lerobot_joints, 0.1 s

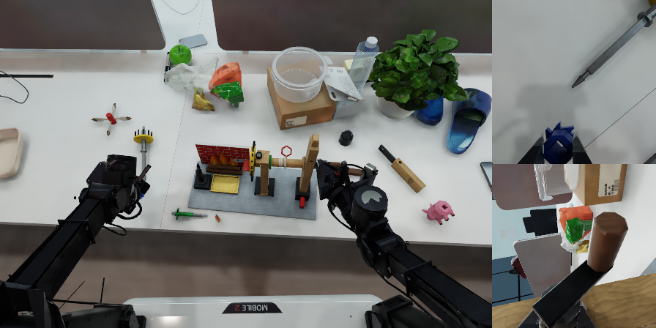R joints 20 66 21 33 -3 95, 342 -171 173, 90 37 -23, -25 2 -97, 22. L joints -4 80 49 -31 -13 -57, 329 311 89, 45 19 -87, 77 -58 27, 19. Camera -20 -14 863, 48 3 -88, -2 -100 -4
{"right_j1.pos": 19.6, "right_j2.pos": 66.3, "right_j3.pos": 21.2, "right_j4.pos": 33.0, "right_j5.pos": -2.9, "right_j6.pos": 94.6, "right_grip.pos": 25, "left_j1.pos": -4.2, "left_j2.pos": 80.3, "left_j3.pos": 49.5, "left_j4.pos": -31.2, "left_j5.pos": -12.6, "left_j6.pos": -57.2, "left_grip.pos": 21}

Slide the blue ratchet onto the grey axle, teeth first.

{"right_j1.pos": 19.6, "right_j2.pos": 66.3, "right_j3.pos": 21.2, "right_j4.pos": 33.0, "right_j5.pos": -2.9, "right_j6.pos": 94.6, "right_grip.pos": 1, "left_j1.pos": -3.7, "left_j2.pos": 76.8, "left_j3.pos": 46.3, "left_j4.pos": -25.3, "left_j5.pos": -2.9, "left_j6.pos": -60.5, "left_grip.pos": 0}
